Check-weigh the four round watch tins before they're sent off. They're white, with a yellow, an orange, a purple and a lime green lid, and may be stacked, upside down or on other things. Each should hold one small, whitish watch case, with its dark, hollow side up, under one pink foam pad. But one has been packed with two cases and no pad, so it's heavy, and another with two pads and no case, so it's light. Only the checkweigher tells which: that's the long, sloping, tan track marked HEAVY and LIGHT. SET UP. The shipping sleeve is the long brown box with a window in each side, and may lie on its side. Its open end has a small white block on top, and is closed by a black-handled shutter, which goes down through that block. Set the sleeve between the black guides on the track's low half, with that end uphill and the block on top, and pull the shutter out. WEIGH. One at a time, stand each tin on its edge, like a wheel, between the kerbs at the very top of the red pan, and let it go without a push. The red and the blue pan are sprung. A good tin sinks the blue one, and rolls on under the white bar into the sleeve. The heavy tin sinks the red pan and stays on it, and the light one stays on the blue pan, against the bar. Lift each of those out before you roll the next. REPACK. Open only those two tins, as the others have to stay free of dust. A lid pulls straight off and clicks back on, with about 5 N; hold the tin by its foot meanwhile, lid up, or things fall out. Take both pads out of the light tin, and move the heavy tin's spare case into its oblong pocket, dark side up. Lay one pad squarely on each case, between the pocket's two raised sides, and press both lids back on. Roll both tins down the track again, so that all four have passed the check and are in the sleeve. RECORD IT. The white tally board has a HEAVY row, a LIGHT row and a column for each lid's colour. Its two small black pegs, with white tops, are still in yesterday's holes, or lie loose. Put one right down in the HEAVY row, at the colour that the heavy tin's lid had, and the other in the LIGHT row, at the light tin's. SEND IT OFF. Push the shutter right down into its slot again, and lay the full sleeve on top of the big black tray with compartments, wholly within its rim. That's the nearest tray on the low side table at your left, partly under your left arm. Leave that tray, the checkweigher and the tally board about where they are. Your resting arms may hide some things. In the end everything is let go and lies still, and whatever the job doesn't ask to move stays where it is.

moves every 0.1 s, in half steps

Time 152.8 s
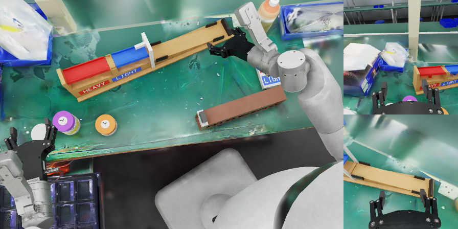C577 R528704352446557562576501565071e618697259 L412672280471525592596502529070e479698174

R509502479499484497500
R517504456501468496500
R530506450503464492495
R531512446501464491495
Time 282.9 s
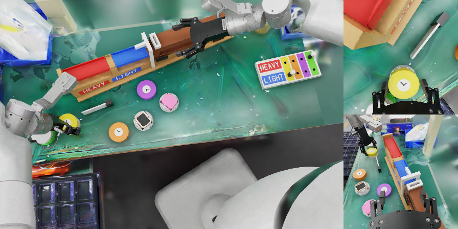C577 R497690342410542491490499599070e627648312 L413731292510598518588500452070e428634212

L501514503
L502514504
L501512503
L501510503
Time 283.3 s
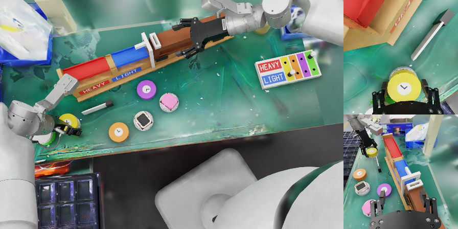C577 R497690342410542491490499599070e627648312 L413734292510598518588500452070e428636213

L501510503
L502506504502500501481
L502500504500500500480
L503498502500500500487
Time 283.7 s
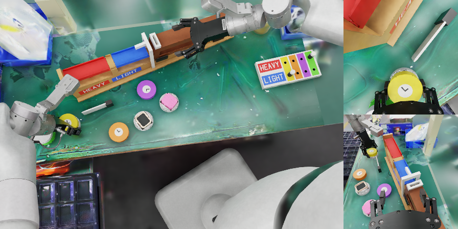C577 R497690342410542491490499599070e627648312 L413735292509598518588501452061e429636213

L502498501500500500490
L502498501501500498490
L502498501501500498490
hold
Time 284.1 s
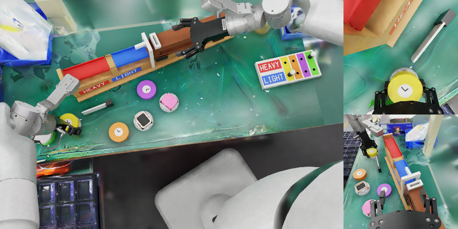C577 R497690342410542491490499599070e627648312 L413735292509598518588501452061e429636213

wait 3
L500492500
L500486500
L499476502
L499468502
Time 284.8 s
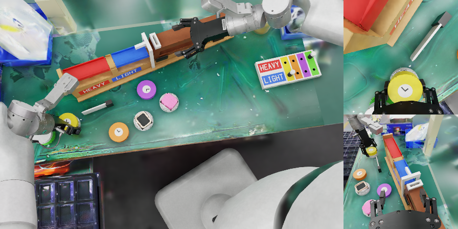C577 R497690342410542491490499599070e627648312 L413732292510598518588500453061e428635211

L498454503515494503490
L498444506531490504490
L498440506537488502490
L503440509537488502490
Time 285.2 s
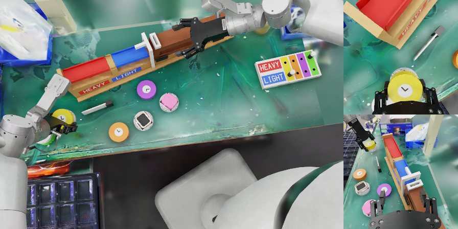C577 R497690342410542491490499599070e627648312 L413721294506592539591511460061e426633197

L507442512537488502490
L506446509535488501490
L505446510535488501490
L505446510537488502490e509514434
